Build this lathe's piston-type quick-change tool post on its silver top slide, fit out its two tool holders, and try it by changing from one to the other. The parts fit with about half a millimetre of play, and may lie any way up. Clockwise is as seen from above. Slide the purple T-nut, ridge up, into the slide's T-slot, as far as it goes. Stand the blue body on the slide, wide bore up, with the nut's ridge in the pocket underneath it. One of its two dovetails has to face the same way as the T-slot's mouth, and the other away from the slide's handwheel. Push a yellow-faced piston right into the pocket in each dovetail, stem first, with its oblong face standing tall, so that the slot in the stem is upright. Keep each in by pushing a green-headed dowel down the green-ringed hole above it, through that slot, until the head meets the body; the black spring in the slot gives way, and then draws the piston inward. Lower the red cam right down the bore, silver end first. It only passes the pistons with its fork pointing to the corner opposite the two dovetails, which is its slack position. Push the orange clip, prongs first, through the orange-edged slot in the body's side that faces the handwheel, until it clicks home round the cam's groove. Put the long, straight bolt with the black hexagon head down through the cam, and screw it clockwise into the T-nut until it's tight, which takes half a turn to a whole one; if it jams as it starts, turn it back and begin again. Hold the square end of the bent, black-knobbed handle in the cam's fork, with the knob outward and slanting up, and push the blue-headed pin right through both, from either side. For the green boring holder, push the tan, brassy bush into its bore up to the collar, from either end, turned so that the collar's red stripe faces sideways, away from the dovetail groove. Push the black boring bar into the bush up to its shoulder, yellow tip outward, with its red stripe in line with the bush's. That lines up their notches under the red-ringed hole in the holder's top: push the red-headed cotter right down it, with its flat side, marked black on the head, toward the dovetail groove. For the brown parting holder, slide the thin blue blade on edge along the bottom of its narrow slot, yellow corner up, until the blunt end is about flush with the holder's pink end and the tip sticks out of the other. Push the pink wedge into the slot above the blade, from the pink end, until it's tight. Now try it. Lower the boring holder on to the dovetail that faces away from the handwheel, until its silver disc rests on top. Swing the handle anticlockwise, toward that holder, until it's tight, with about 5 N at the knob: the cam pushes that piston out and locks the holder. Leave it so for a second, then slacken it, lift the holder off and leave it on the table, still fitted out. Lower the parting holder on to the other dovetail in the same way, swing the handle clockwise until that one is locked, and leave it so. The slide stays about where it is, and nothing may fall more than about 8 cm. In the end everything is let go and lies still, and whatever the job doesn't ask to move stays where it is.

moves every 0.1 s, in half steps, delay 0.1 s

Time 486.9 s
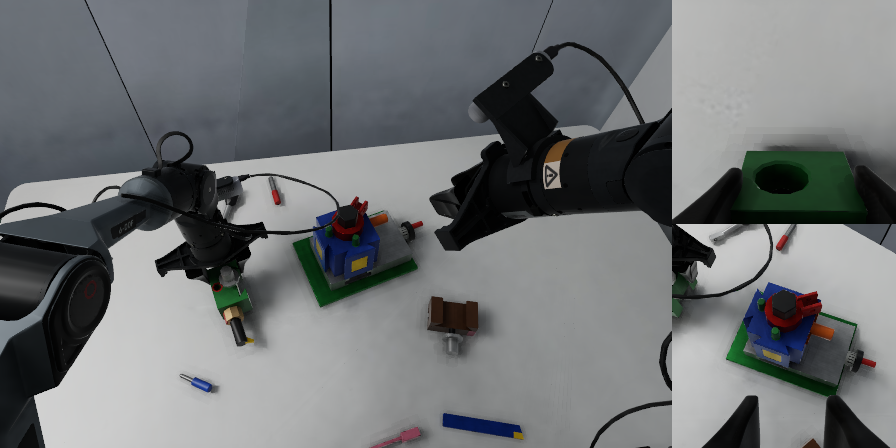C556 R532601320457577546573499569028 L458672333500600501591499541049

hold
L500502500
L500506500
L500508500
L500510500
L500510500
L500510502
L500508502
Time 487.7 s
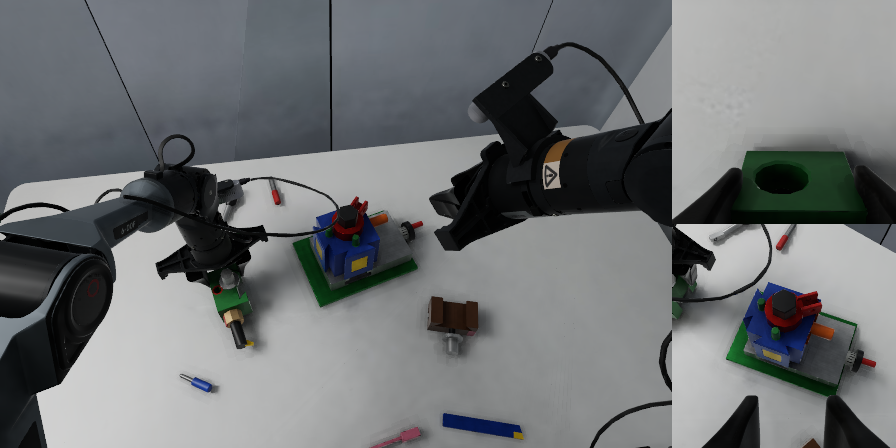C556 R532601320457577546573499569028 L458674332500600500591500541049

L500508502
L500504502
L499502504
hold
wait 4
L500502502500500500514
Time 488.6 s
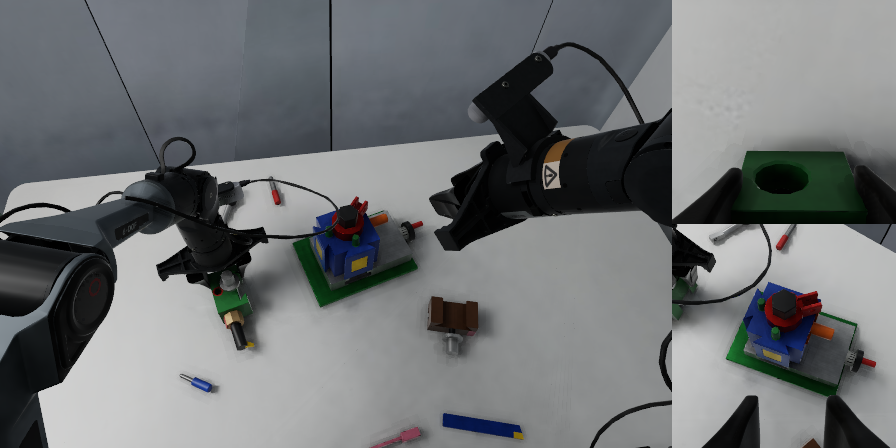C556 R532601320457577546573499569028 L458674332500600500591500541049

L500502502500500500512
L500492502500500500510
L500482500
L501460496
L501442494
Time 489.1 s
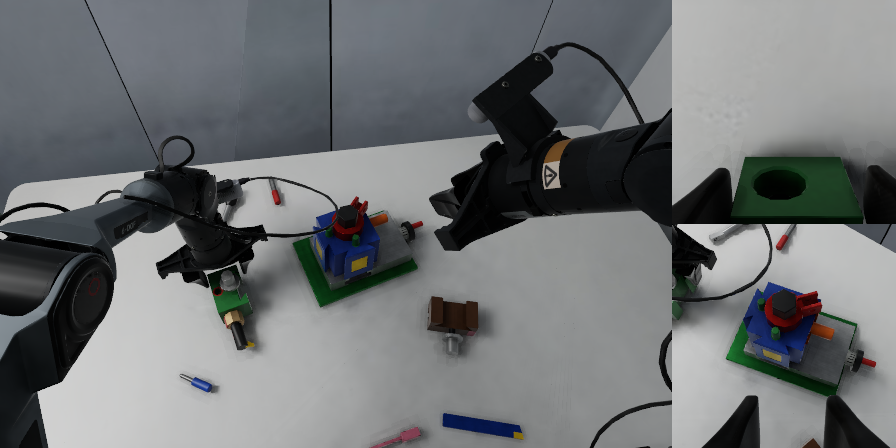C556 R532601320457577546573499569028 L458674333500600501591499541059

L501450492
L501468492
L501486490
L501492492
L501492492
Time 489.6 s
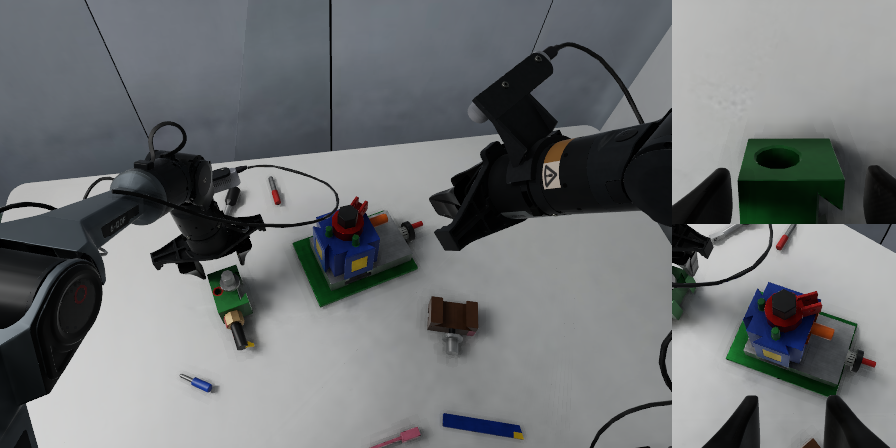C556 R532601320457577546573499569028 L458668333501600502591499541059

L501492492
L501494494
L503496496
hold
hold
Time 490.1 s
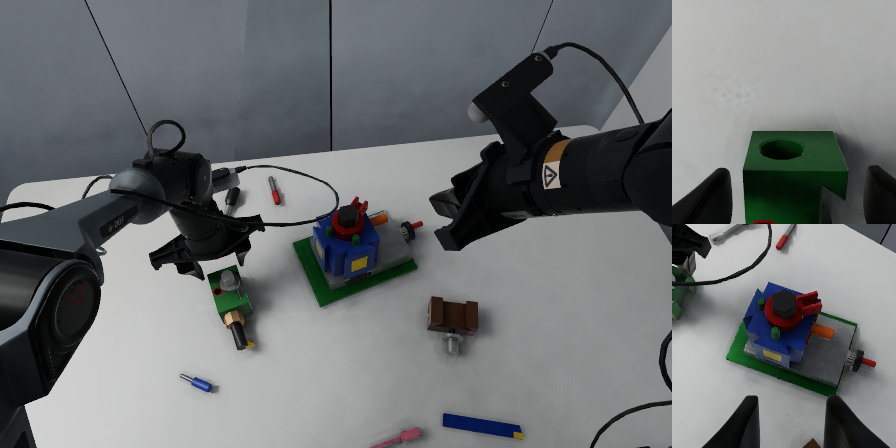C556 R532601320457577546573499569028 L458667333500600501591499541059

hold
L495494522511498511485
L491488541519496523485
L496492560528496530492
L503500569534496531500
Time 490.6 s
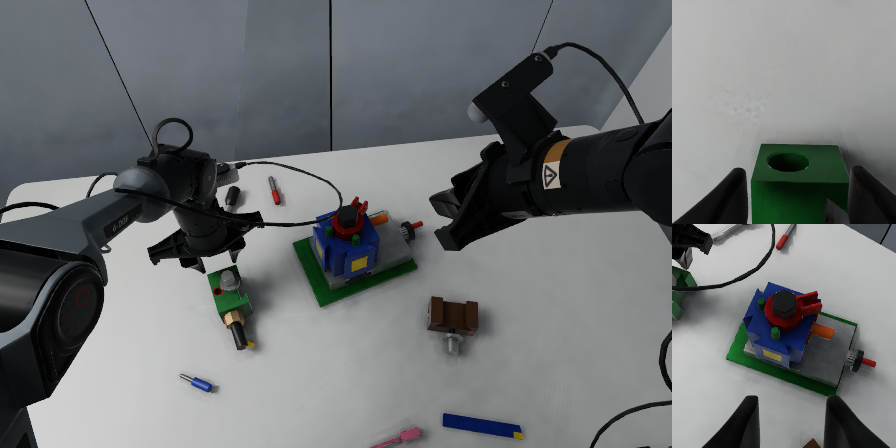C556 R532601320457577546573499569028 L456665336493600505591504541045

L516508575537498527500
L524514576539500523500
L540512576542504518500
L555508576543508514500
L567506571541512507500
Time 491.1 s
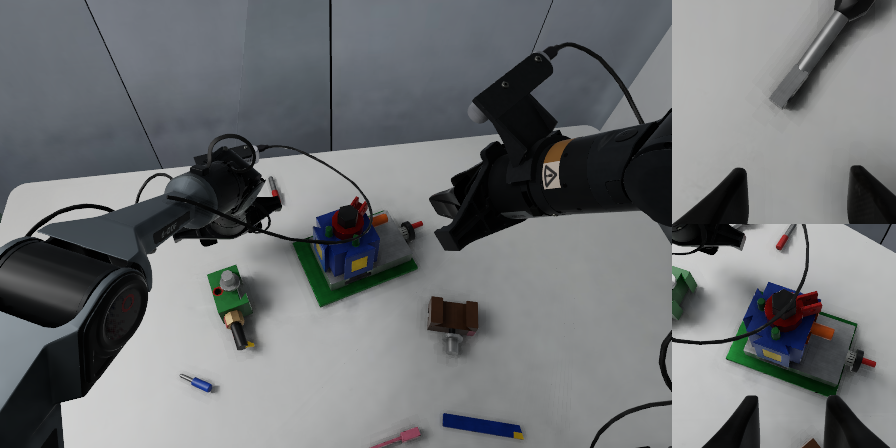C556 R532601320457577546573499569028 L459666350474592530589511543045

L570506564538514503500
L564506551530512500500
L555510540525512497500
L546512532519510496500
L541514528515510496500
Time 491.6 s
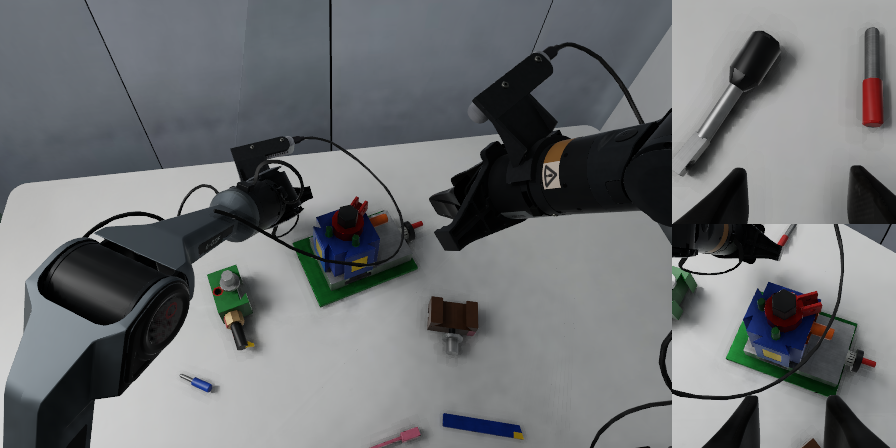C556 R532601320457577546573499569028 L470666361474582552592505538045

L535514523511508495500
L532512516508506497500
L528512514506506497500
L529512512506506497500
L527514512506506497500
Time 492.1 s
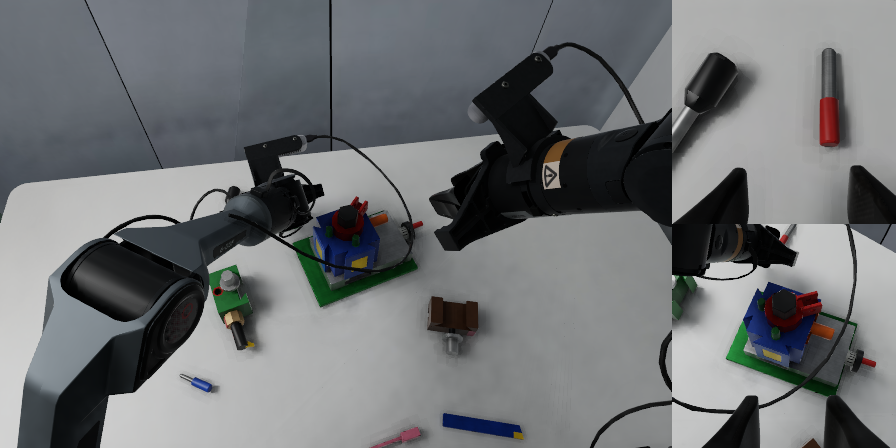C556 R532601320457577546573499569028 L474667365477578558594502535045

L527514512506506497500
L523512509504506497500
L520512505
L516510502
L514510500
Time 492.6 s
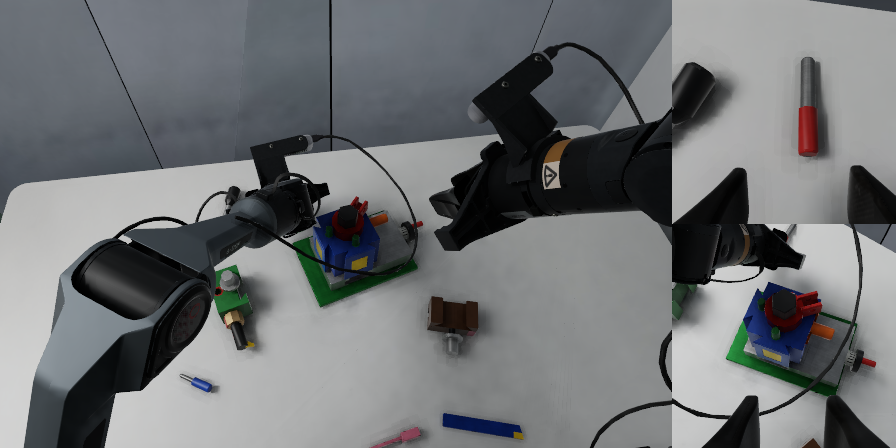C556 R532601320457577546573499569028 L476668367478576561594500533045

L514510500
L512510498
L510508499
L506506499
L502504498
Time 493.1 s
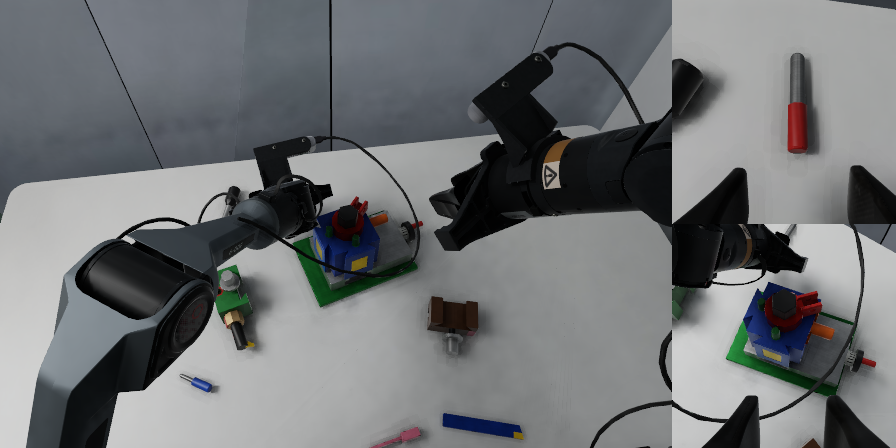C556 R532601320457577546573499569028 L478668367480576562595499532045

hold
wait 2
L494518511500500502490
L491534523500500502490
L490540529500500502495
L488534527
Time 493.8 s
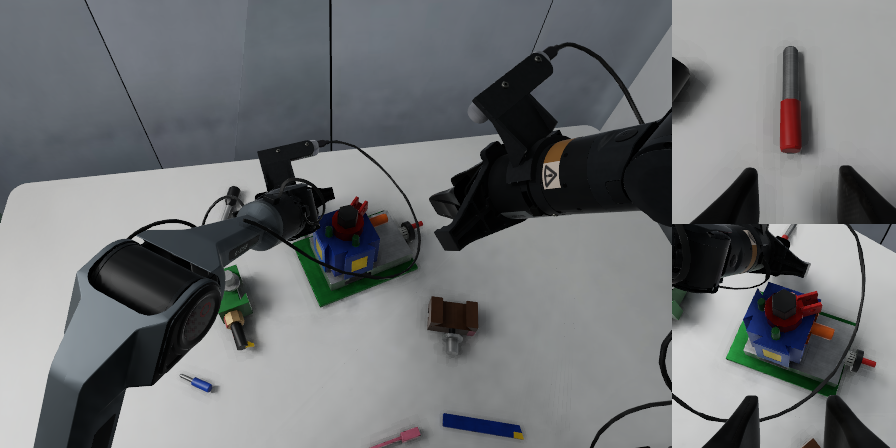C556 R532601320457577546573499569028 L479672368480576562595500531036

L485520522
L485512520500500500490
L485510520500500500490
L485510518500500500494
L486512514
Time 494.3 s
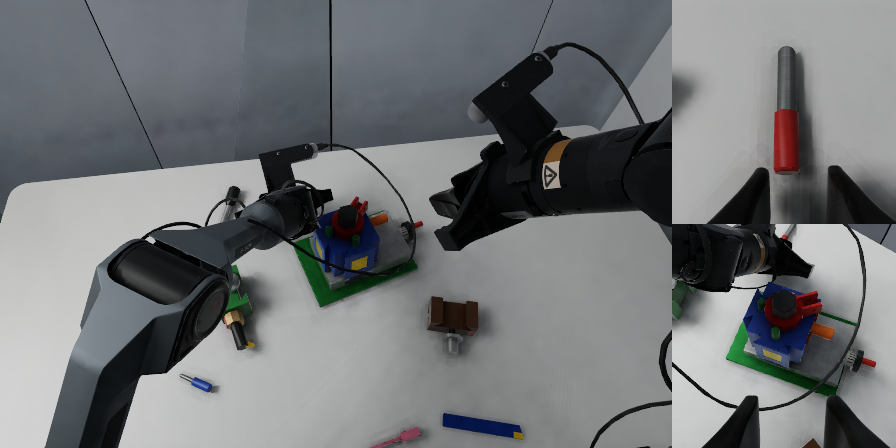C556 R532601320457577546573499569028 L478677372480576562595500531026

L488512515
L488512515
L488508513
L489506509
L489504509
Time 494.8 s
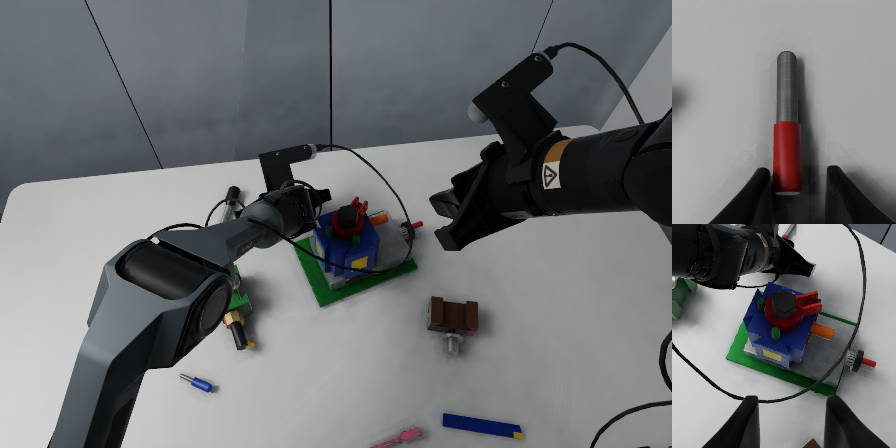C556 R532601320457577546573499569028 L477680374480576562595500530026

L491502507
L491500505
L490502503500498500475
L490502503500498500475
L490502501500498500488
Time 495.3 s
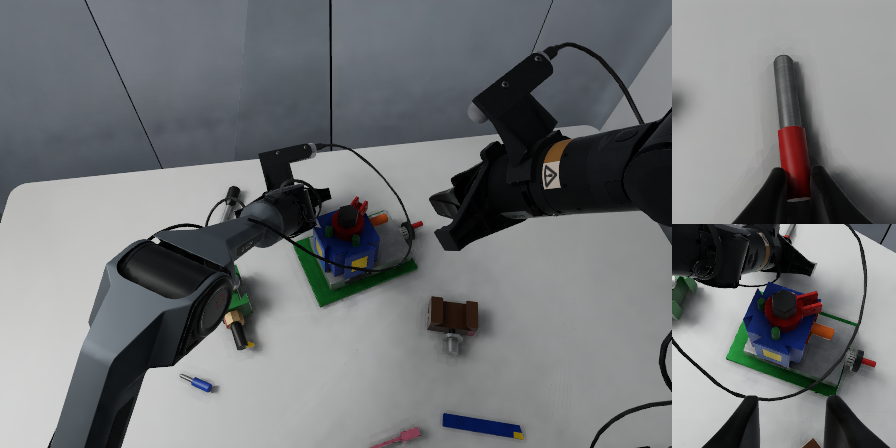C556 R532601320457577546573499569028 L477680375480576562595500530012

L492502501500498500489
L492502501500498500489
L492502501500498500489
L494502499
L496502499
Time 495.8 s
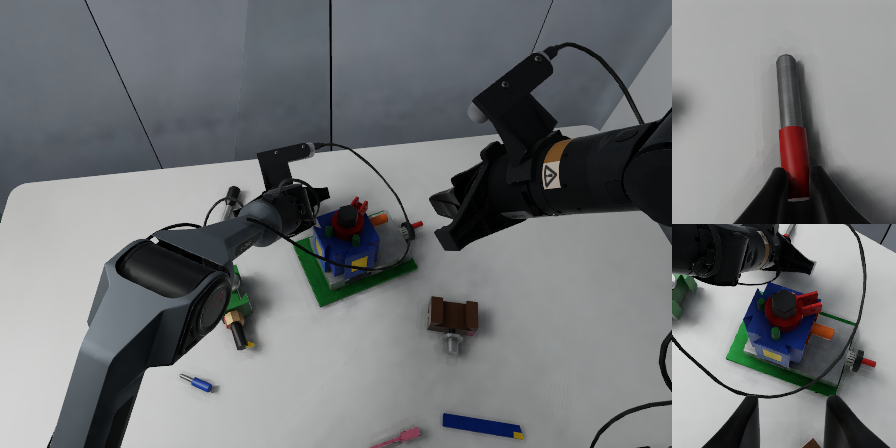C556 R532601320457577546573499569028 L476680375481576562595499531012

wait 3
L500492498
L498484498
L499462496
L500442498
L502446500
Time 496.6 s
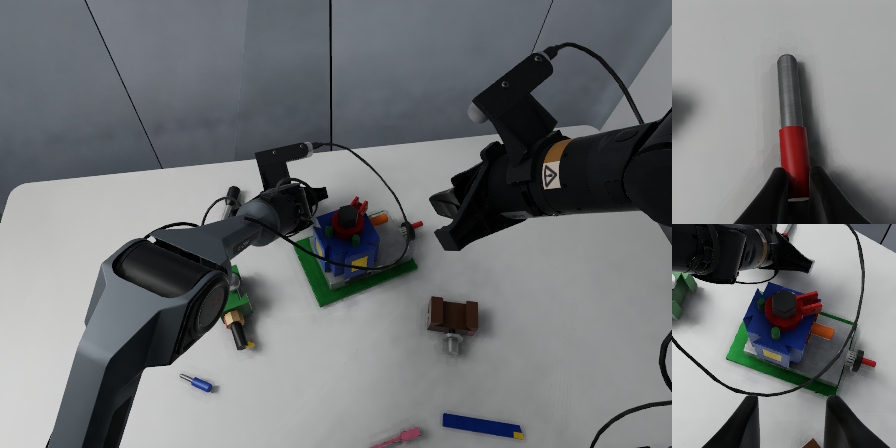C556 R532601320457577546573499569028 L476679374480576562595500531012

L500460502
L500476502
L500482502
L500484502
L502484502
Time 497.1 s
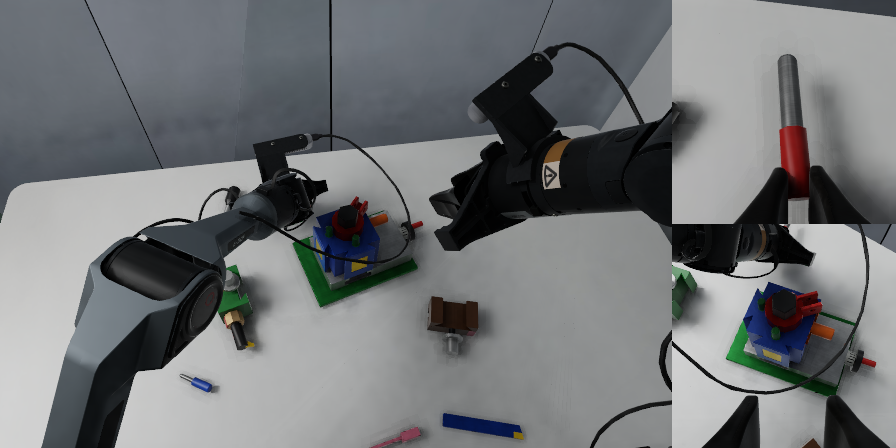C556 R532601320457577546573499569028 L476674374481576562595500531012

L502488502
L502492502
L502496502
hold
hold
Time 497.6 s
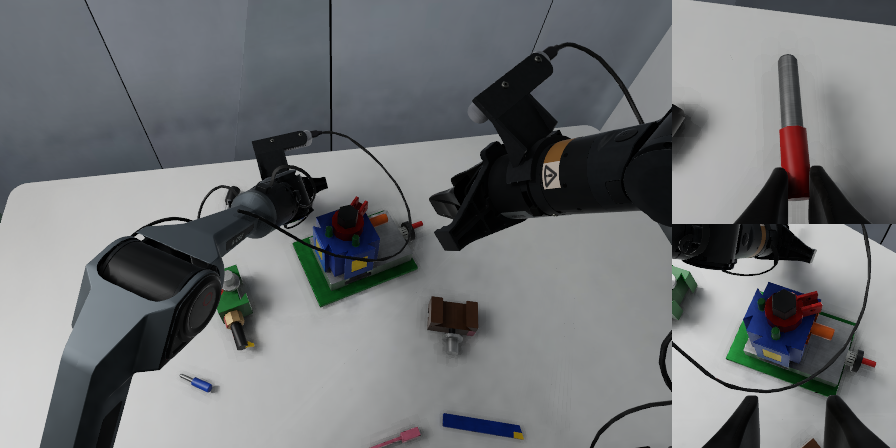C556 R532601320457577546573499569028 L476673375480576562595499531012

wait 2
R476518499503494504500 L483488488495492495490
R452534498509488509500 L465478475489482490490
R434546497511484511500 L450470465485476488490
R430552481514480516500 L443478456484472486490
R436552467515480520500 L444486452484474486490
R441550460515480522500 L450492453484474486490
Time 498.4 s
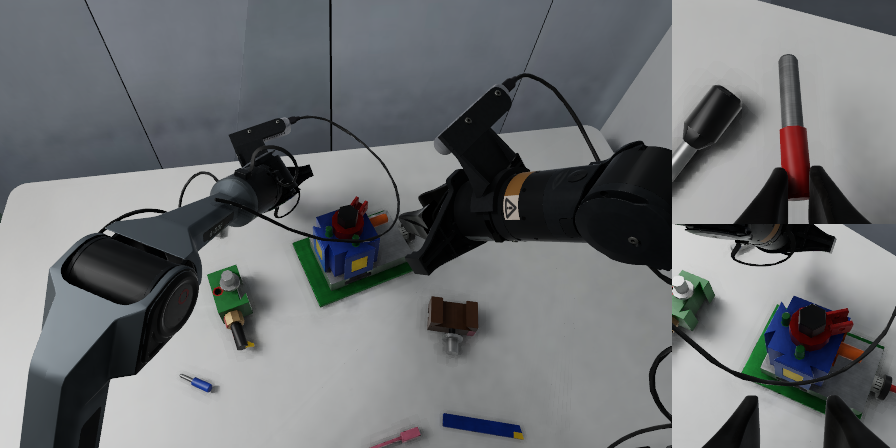C556 R523611319449573546567499574028 L469666370479581555590494543012

R437542470513482522500 L456494452482476485490
R432538483513484522500 L460496450482476483490
R427542490513486520500 L462498449482476483490
R424548496512488518500 L464500449484476482490
R425548500510490515500 L468500449484476482490
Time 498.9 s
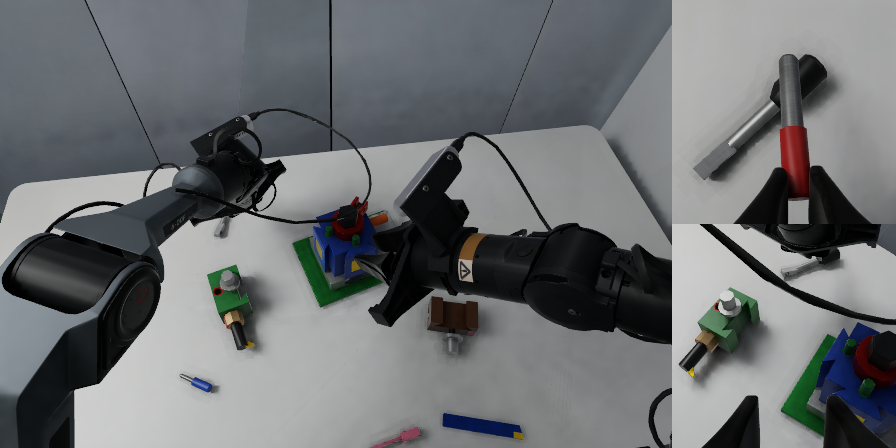C556 R511622314436562545558501582028 L461663362480588542580490559012

R425546504508490515500 L471500448484478482490
R429548505510490513500 L477500448482478482490
R431552503510492513500 L479500447482478482490
R433554503509494511500 L481502447483478480490
R437556500509494511500 L485502448485478480490
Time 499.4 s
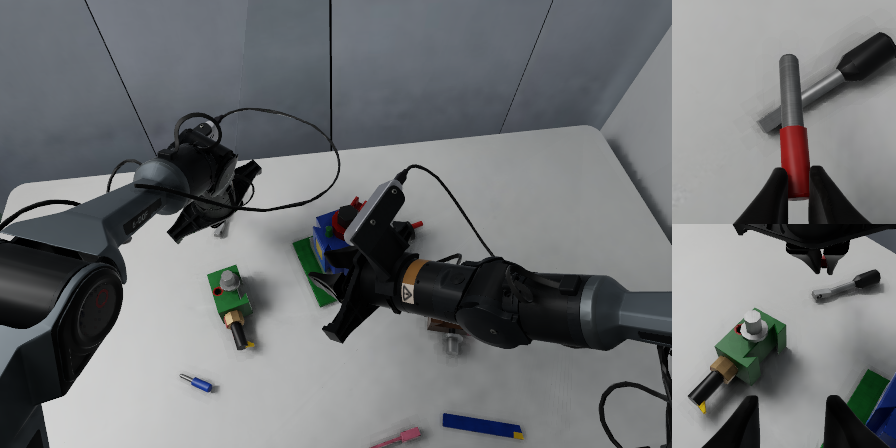C556 R497635316428554544552501585028 L456660353486594531568487572012

R442558498508494513500 L488504450485478478490
R442556498508492513500 L490502450485478478490
R449558489510492515500 L492502451485478478490
R454560480510492515500 L494502451485478478490
R459560472512490518500 L498502453485480478490
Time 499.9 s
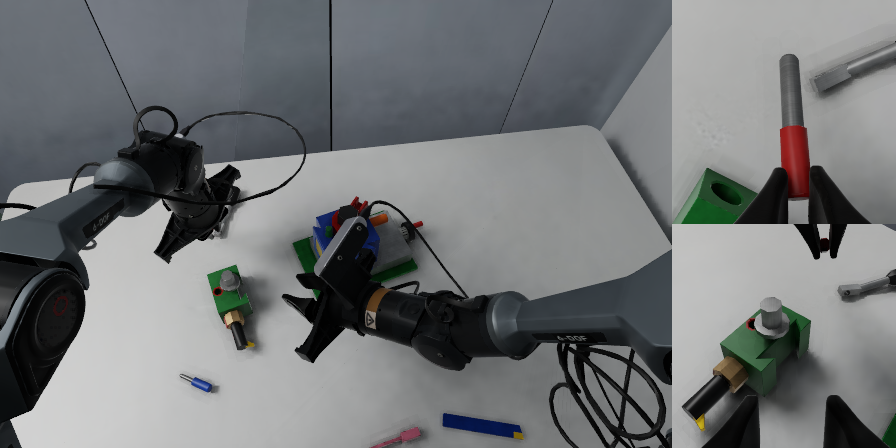C556 R487651315424549543549500587028 L454658344496598521553484583012

R475540478509494511500 L501500448483476474490
R486516486505496507500 L503498444484472468490
R491496493 L508496443482470465490
R495490495 L511494445485470464490
R495492495 L515492450485470462490
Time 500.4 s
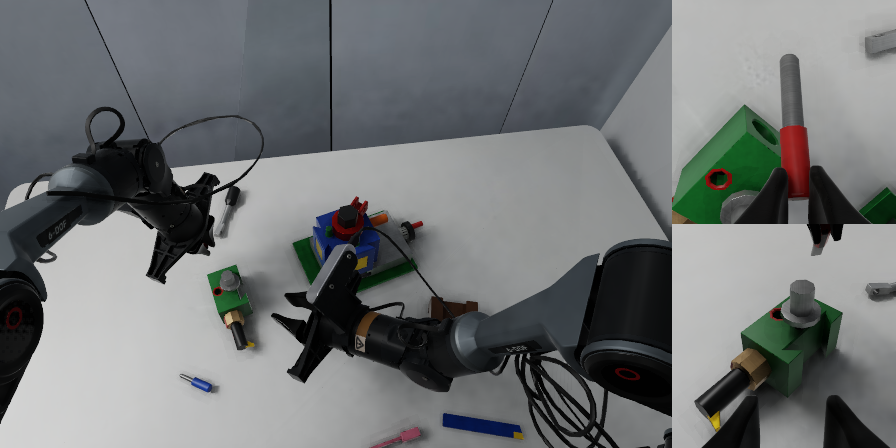C556 R483658313420543542546499589028 L455656335513598513533484593012

R495492495 L516492454485468462490
R496494497 L517492460487468462490
R498494500 L519492464489468462490
R498496500 L518492468491468460490
L516492474491468462490
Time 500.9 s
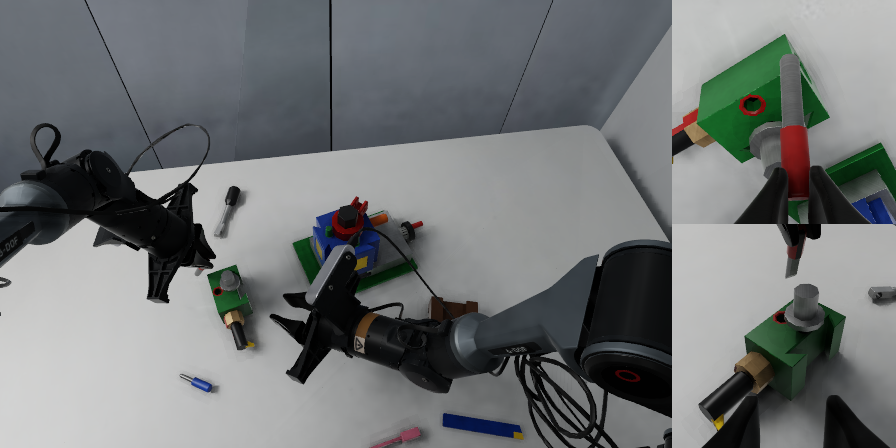C556 R483658312420542542546499589028 L458652328535593511508485599012

L513496481494478473490
L510496487494478473490
L510496487494474471490
L508498489495468465490
L507500493497464465490
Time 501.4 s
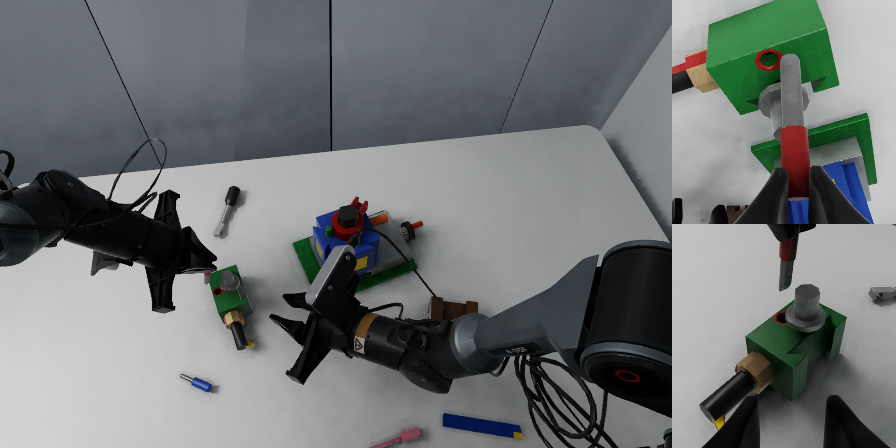C556 R483658312420542542546499589028 L459649325551584517486489598012

L502506498498466467490
L497514504500466472490
L493516505499472478490
L494518503498480486490
L496520499497490494490
